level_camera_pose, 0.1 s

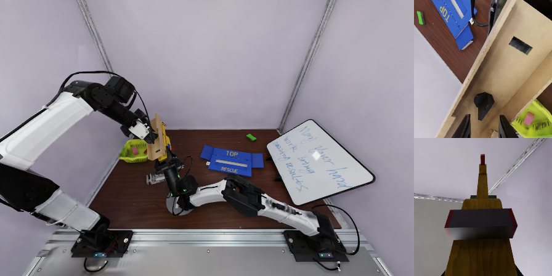R -194 429 445, -38 -56 73, -89 45 -11, 44. L -242 347 471, 37 85 38, -65 53 -55, 29. Camera 651, 0 63 78, 100 1 0
R451607361462444573411545489044 L439587368537585538435553445029

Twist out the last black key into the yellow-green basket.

R451607361462444573411545489000 L440587368537585538434553446029
